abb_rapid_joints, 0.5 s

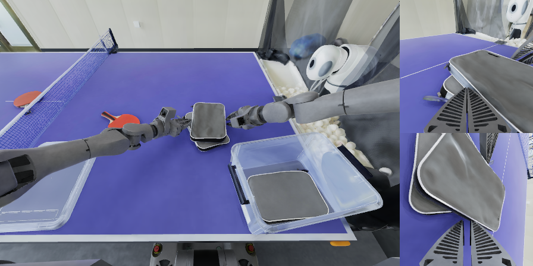R joints 40 -53 -130 -100 10 -13 5, 646 -129 61, 57 39 -72, 66 29 69, 14. L joints 10 54 75 -89 -59 1 -2, 658 77 49, 68 -57 -46, -64 -77 0, 0. Base. Head 0 48. Camera 50 25 650, 66 -1 -75, -1 -100 0
T_ROB_R: MoveAbsJ [40.5,-53.0,-129.5,-100.3,9.9,-13.0,4.6], vmax, fine, tool0;
T_ROB_R: g_MoveTo 14.0;
T_ROB_L: MoveAbsJ [10.5,53.8,74.8,-88.7,-59.1,0.8,-1.6], vmax, fine, tool0;
T_ROB_L: g_MoveTo 0.0;
Set_base [0.0,0.0,0.0];
Set_head [-0.1,48.4];

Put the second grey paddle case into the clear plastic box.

T_ROB_R: MoveAbsJ [45.4,-57.2,-131.2,-103.6,5.0,-8.5,5.7], vmax, fine, tool0;
T_ROB_R: g_MoveTo 34.3;
T_ROB_L: MoveAbsJ [10.5,53.9,74.9,-88.7,-59.1,0.7,-1.8], vmax, fine, tool0;
Set_head [0.0,48.3];
